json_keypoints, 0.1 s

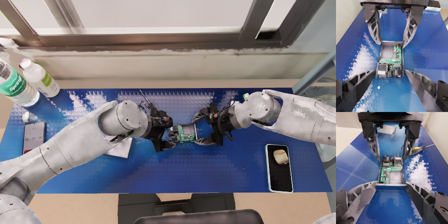R 328 -92 18, -1 71 -70, 100 2 1, 68. L 324 -1 21, 4 -57 -82, -100 -7 0, 70. Camera 99 26 794, 37 -2 -93, -6 -100 0
{"right": {"points": [328.8, -177.6, 102.6, 283.7, -93.4, 17.8, 371.4, -91.5, 18.4]}, "left": {"points": [318.6, 67.1, 119.0, 278.8, -4.6, 20.5, 368.6, 1.7, 20.8]}}

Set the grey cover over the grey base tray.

{"right": {"points": [329.7, -178.8, 101.9, 278.6, -94.6, 17.5, 377.3, -92.6, 17.5]}, "left": {"points": [318.3, 67.0, 134.5, 278.9, -4.5, 35.8, 368.1, 2.0, 36.1]}}
